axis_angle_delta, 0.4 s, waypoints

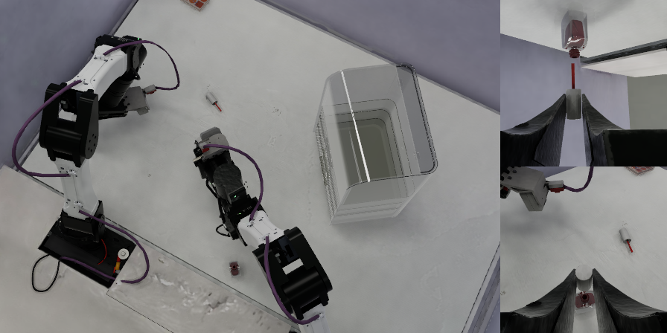R 300 175 114, 56 82 -13, 83 -56 0, 15. L 220 459 92, -44 33 -83, -64 -76 3, 16. Camera -108 -178 1449, 29 16 -94, 48 -88 0

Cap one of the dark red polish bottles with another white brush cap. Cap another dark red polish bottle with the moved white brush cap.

right position: -0.1 0.0 -0.4; rotation: -0.86 0.47 0.21 0.6; gripper: 0.0
left position: 0.0 0.0 0.0; rotation: -0.44 0.34 -0.83 0.1; gripper: 0.0
